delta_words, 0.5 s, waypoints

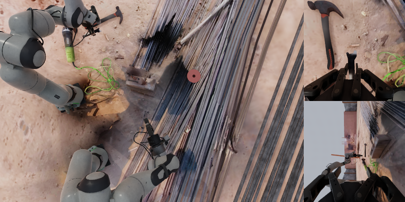R -33 1067 -30, -38 3 93, 2 100 -2, 88. L -418 1210 588, 4 99 -11, 39 -12 -91, 29. Camera 1305, 1 100 7, 100 -1 0

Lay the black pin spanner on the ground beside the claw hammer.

R right 3 down 1 away 1 tipaway 1 ccw 1 tipleft 1 L left 27 down 71 away 3 tipaway 6 tipleft 2 close 29
